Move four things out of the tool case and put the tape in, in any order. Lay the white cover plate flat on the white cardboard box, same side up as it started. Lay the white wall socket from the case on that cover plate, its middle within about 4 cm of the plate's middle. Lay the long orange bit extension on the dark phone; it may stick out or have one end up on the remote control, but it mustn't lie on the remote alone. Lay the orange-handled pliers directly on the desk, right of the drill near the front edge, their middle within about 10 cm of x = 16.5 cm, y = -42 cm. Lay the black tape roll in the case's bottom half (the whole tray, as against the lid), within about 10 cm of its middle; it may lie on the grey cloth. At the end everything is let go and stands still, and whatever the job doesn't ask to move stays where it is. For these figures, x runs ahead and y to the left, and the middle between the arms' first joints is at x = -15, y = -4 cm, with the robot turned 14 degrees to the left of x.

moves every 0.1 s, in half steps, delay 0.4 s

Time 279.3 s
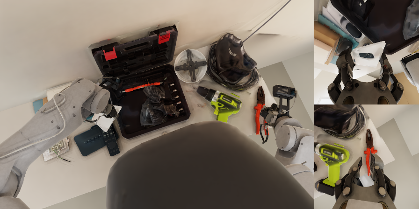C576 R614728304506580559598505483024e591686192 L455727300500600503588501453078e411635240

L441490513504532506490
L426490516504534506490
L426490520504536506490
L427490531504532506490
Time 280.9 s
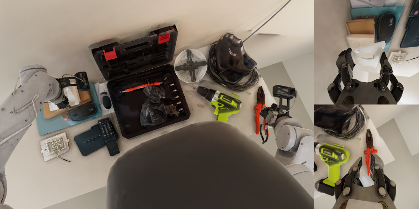C576 R614728304506580559598505483024e591686192 L414725315496599513529513405078e408630236

L494508506
L495506509
L496508507
L496510505
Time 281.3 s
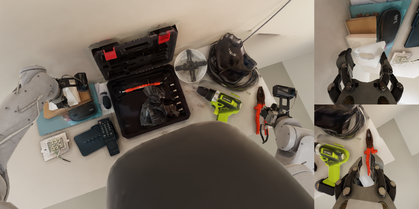C576 R614728304506580559598505483024e591686192 L412728316496599513527513405078e409631238

L499506504e507492511
Le506490508
L499494504
L501494504
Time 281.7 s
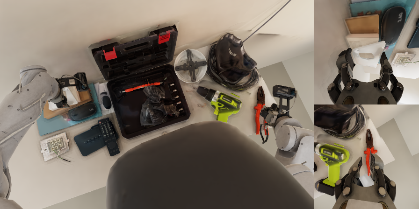C576 R614728304506580559598505483024e591686192 L411730317496599513527514405078e410631239

L501496504
L501496504
L501496503
hold
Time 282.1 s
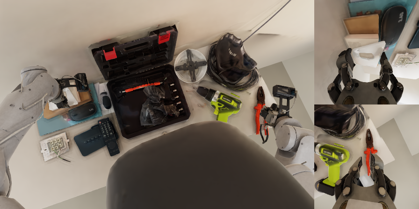C576 R614728304506580559598505483024e591686192 L411731317496599513527514405078e411630240

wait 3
L500500500501500498514
L500500500501500498508
L498500499500500500505
hold
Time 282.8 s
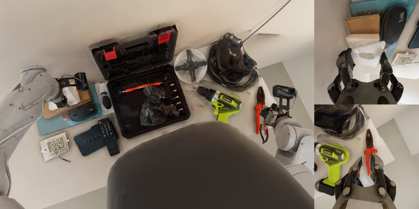C576 R614728304506580559598505483024e591686192 L411731317496599513527514405078e411630240

hold
hold
hold
hold
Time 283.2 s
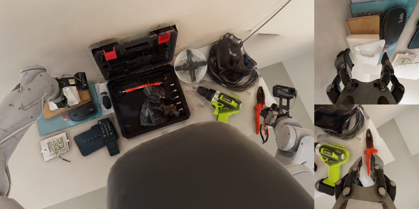C576 R614728304506580559598505483024e591686192 L412731318496599513527514405085e411629240

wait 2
L499486496
L499470491
L491470470498498499500
L484478451
L477496436496498499500
L477506434494496498500e473478460
L476512431494496498500e476480463
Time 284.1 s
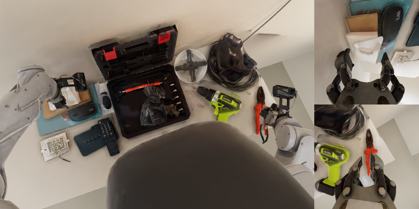C576 R614728304506580559598505483024e591686192 L411727316496599513527513405085e409628238

L484506453
L482508452496498499500
L481510443494498498500
L472516430494496498500
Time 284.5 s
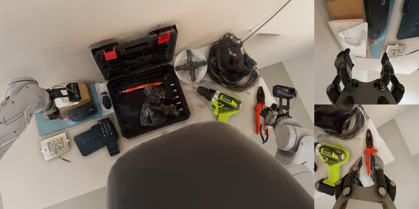C576 R614728304506580559598505483024e591686192 L407727303497599510529510405085e403624230

L484510453
L486512453496498499500
L482514444494498498500e489492469
L477518436494496498500e488492467
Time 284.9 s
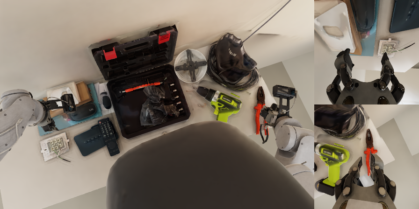C576 R614728304506580559598505483024e591686192 L402729292498600507531507405085e399622223

L484512453
L495514465498498499500
L499518470496498499500
L501520471
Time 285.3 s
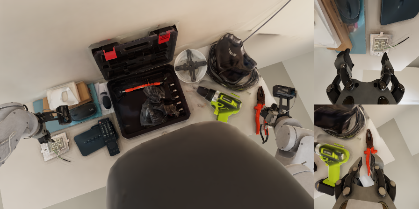C576 R614728304506580559598505483024e591686192 L398732281499600503533504406085e396622216

L500518475
L502514480498498499500
L501512484e501492504
L502510486e503490505
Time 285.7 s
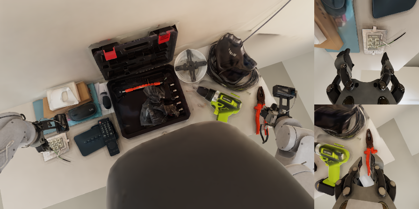C576 R614728304506580559598505483024e591686192 L397734274499600502534502406085e395622212

L502506488
L503506490499500497500
L501506490
L497506491
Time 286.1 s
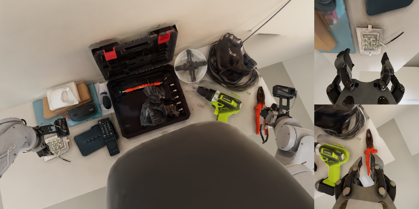C576 R614728304506580559598505483024e591686192 L396737270499600501535501406085e395622211

L498504493
L501504496
hold
hold
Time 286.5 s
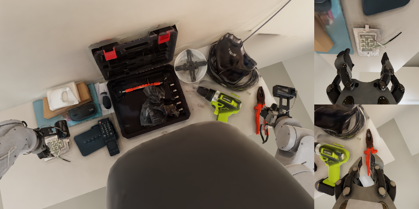C576 R614728304506580559598505483024e591686192 L397738269500600500535500406085e395621211

hold
hold
L501514498497500501475
L501522498497498501475
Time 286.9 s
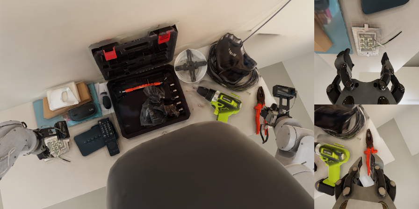C576 R614728304506580559598505483024e591686192 L397738268500600500535500406085e395622211

L501524498497498501485
L498514499
L500512500
L499512502
L500514500499500502500
